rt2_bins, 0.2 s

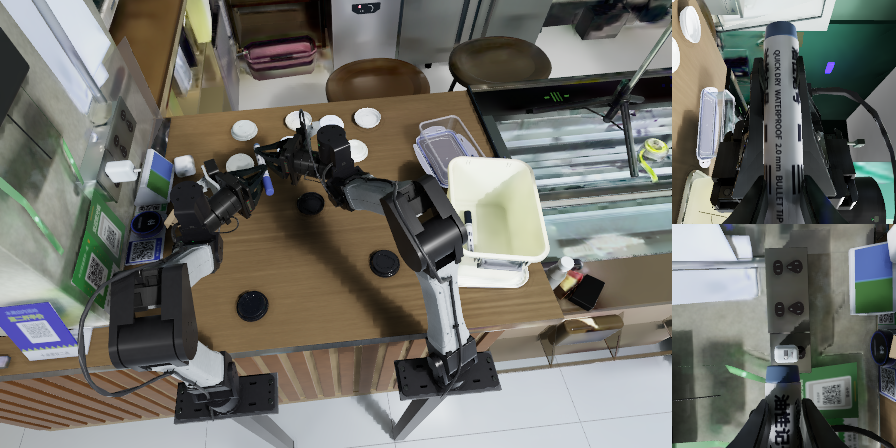R 460 121 231, 39 92 -2, -2 -2 -100, 16. L 402 121 232, 72 -70 -1, 2 0 100, 17. Camera -189 -4 902, 55 -3 -83, -9 -100 -3

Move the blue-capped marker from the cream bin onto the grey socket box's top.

0 129 127 128 129 128 129 253 128 128 127 129 130 128 240
